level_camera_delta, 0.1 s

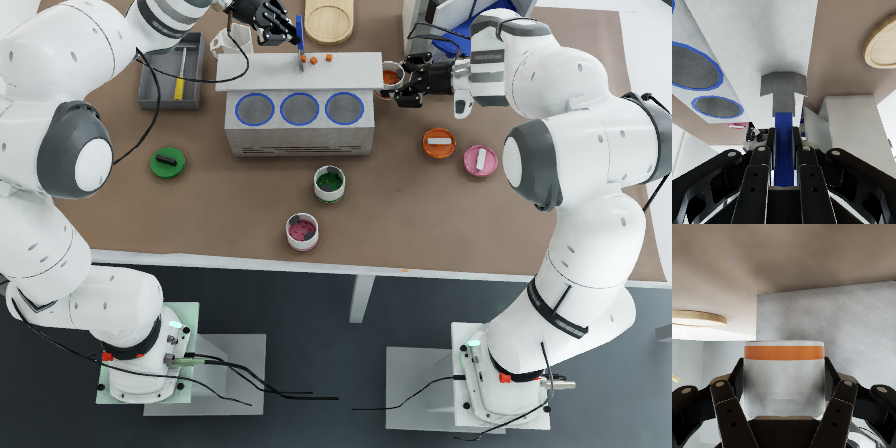R 131 1007 769, -88 41 25, -27 0 -96, 71. L -81 874 784, 71 71 1, 1 -2 100, 18. Camera 1094, 1 93 37, 100 -1 0

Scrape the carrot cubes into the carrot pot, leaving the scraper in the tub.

R500500500500500500460 L534499507498501500482
